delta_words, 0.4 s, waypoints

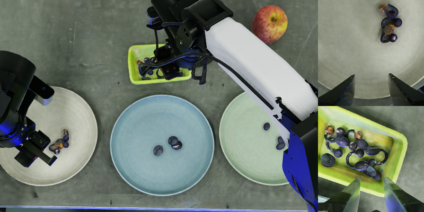R 45 811 374, -11 98 16, 91 4 42, 24. L -232 791 207, 0 100 -2, 80 -1 -60, 34. Camera 866, 1 94 34, 100 -1 0

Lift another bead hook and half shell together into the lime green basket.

R right 86 up 11 near 55 tipnear 6 cw 12 tipright 3 close 1 L close 1
